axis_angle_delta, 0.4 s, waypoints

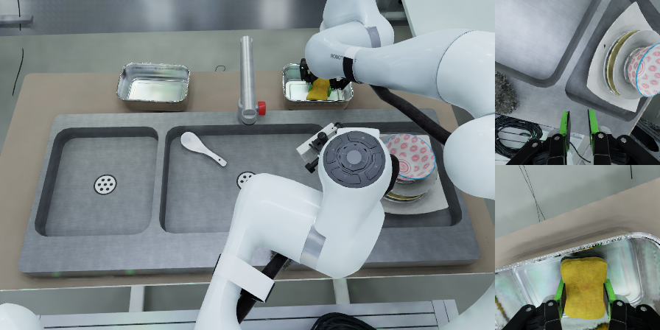R 689 -235 24, 6 2 -100, -29 -95 -4, 44. L 292 -229 177, 25 -29 -92, 54 -75 38, 22. Camera -4 4 878, 48 -3 -88, -4 -100 2

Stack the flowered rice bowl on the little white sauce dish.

right position: 0.0 0.0 -0.6; rotation: -0.83 -0.40 -0.38 0.2; gripper: 6.8
left position: 0.0 -0.1 0.0; rotation: 0.93 -0.36 0.05 0.3; gripper: 2.2
